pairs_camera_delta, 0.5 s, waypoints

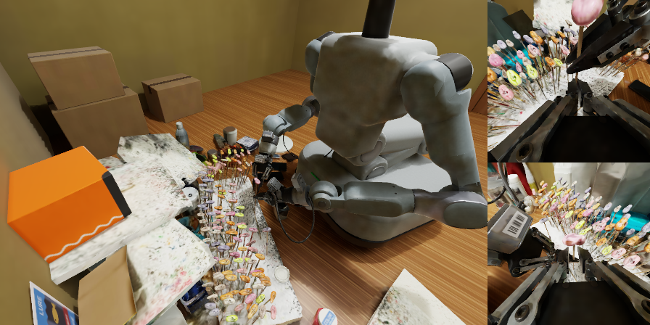R 50 117 887, -28 94 -17, -93 -23 30, 18. L 48 148 921, -78 12 62, 47 -54 70, 3. Camera 890, 0 -79 -61

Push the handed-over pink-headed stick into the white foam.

R: position x=+8 y=-18 z=+11 rotation rx=+0.1 ry=+0.1 rz=+0.1 grip=+4 | L: position x=+0 y=+0 z=+0 rotation rx=+0.0 ry=-0.1 rz=-0.1 grip=-3
